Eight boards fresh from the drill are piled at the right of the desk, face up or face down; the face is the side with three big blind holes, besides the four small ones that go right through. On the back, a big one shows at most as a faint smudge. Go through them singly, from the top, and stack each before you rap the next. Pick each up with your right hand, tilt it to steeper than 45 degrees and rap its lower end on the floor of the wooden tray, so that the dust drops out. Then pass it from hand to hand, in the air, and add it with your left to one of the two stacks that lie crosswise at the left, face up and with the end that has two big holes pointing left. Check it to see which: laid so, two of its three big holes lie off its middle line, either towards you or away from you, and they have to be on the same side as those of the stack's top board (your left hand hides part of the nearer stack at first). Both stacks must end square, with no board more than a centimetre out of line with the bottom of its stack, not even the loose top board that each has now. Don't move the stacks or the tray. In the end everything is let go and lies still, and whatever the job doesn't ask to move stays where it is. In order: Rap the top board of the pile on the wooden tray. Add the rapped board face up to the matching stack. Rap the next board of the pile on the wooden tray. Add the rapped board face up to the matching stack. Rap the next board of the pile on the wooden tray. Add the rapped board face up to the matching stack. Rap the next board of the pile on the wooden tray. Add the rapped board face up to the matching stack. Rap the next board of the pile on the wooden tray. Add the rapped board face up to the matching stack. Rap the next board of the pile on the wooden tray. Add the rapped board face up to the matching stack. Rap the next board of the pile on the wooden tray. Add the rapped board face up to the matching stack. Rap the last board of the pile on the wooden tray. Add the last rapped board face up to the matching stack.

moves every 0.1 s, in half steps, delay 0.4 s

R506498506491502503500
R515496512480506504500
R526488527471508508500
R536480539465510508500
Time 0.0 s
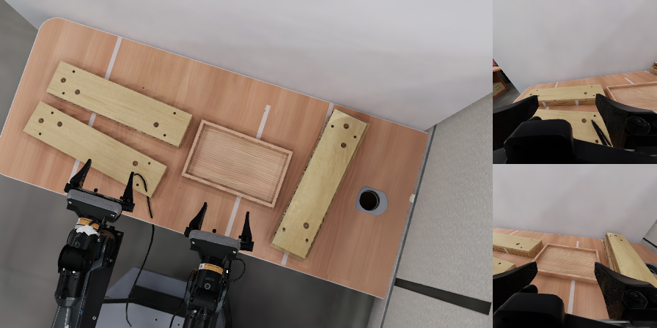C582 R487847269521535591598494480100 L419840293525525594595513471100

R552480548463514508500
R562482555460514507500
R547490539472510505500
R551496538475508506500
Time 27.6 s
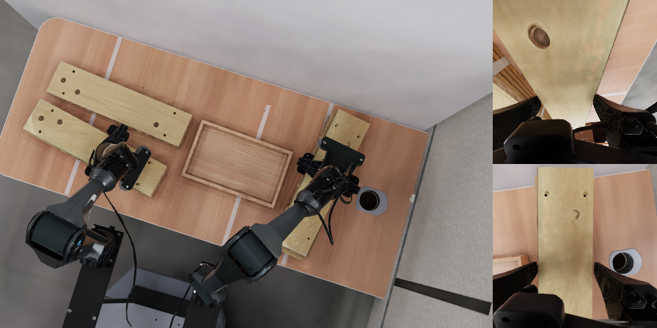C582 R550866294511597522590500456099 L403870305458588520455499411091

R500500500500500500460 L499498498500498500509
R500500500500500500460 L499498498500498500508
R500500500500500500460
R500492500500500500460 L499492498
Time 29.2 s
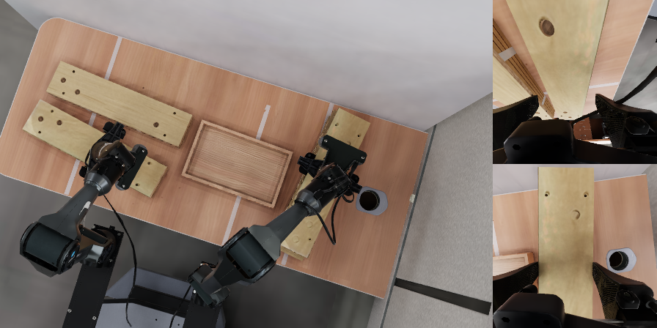C582 R550862294510597520590500457091 L402863304457588520456499410099

hold
hold
hold
R485484499505500496490 L510500491499498496500
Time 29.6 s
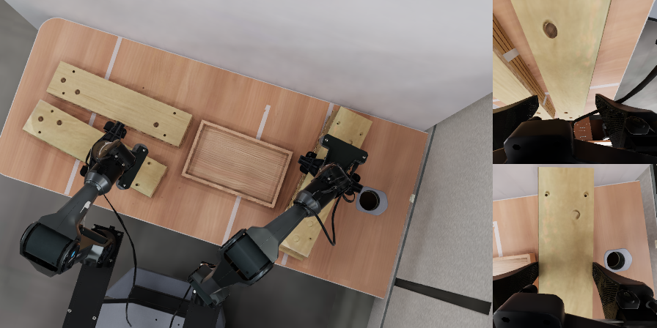C582 R550859294511597522590500456091 L403862304458588520456499410099

R467466496512498492490 L519502481499498492500
R449452498519498487490 L528502470498496488500
R442446502522498484490 L536504461498494486500
R452456507521498487490 L530506463497494491500
R450456514525498487490 L530508456496494489500
R446454520529498486490 L533510453496494487500
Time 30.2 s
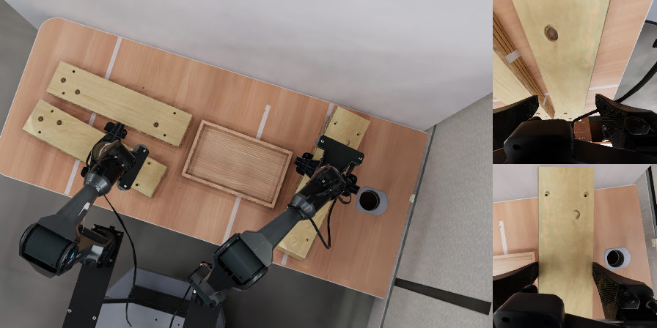C582 R547855293513596524590498457091 L404862303459589520457500410099

R448454521527498487490 L531510454496494489500
R446452528531498486490 L536510448496492487500
R446450535533498485490 L537510446495492485500
R449452536534498487490 L536508448495492485500
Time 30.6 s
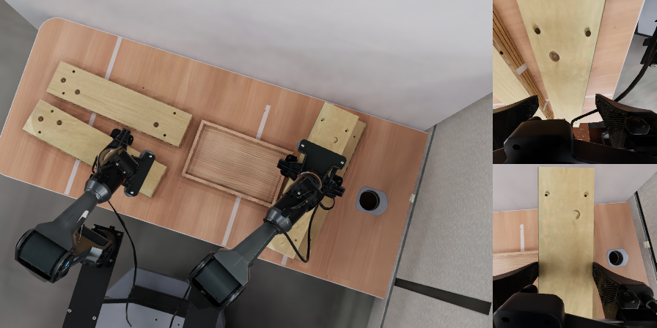C582 R538847293520591535591495459091 L410862298466592518459503409099

R448450540536496488490 L537508446495492485500
R449450542537494486490 L539508441494492483500
R454456538534494489490 L534508444495494485500
R452452541536494488490 L537508439492492484500
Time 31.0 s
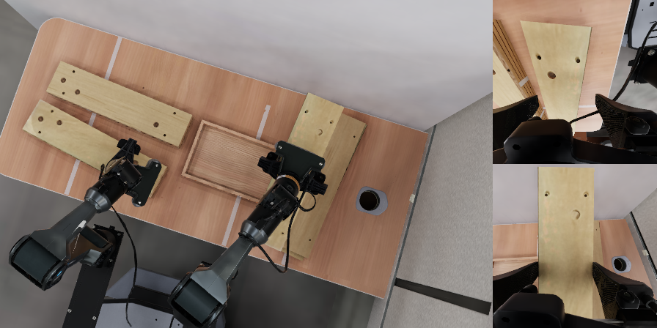C582 R528839297526583549592494460091 L417862292473595516462505408099

R449450544540492487490 L540506436492492482500
R458456539534492489490 L532506445493492485500
R459454543539490489490 L532504439492492484500
R454450545541490491490 L536504431492492482500
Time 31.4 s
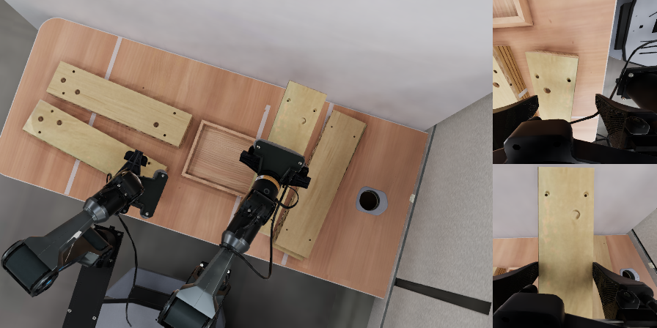C582 R518831303529571565593495463091 L424862283483598513466507406099

R464458537535492491490 L528504444493492485500
R460456538540490493490 L529500440492492484500
R457454542544488492490 L531498433491492480500
R449454544549486490490 L533492422488490477500
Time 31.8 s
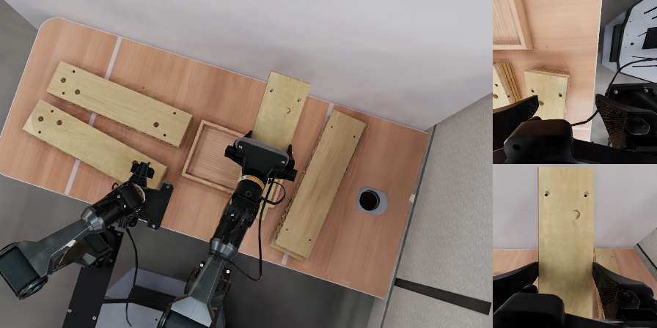C582 R511825309528558576594496467091 L430862275491599511469507405099

R449454544552484491490 L532488418486490475500
R458470537547486491490 L530484418486490475500
R464486531542488493490 L526480420484490476500
R477526520528492495490 L521476424484490476500
